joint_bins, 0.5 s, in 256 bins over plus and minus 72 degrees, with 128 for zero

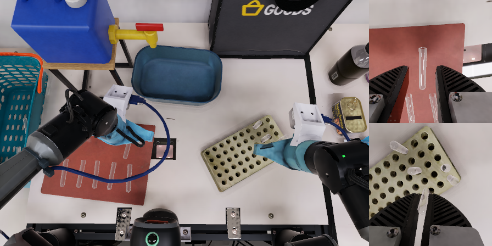R joints 10 65 -42 -1 57 19, 219 -249 246, 25 3 -97, -10 -99 -6, 9. L joints -34 94 -62 1 60 -24, 257 126 202, 5 -3 -100, -17 -99 2, 31. Camera 112 -23 849, 28 0 -96, 0 -100 0

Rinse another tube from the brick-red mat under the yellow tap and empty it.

128 128 128 128 128 128 0 128 130 126 128 128 128 85
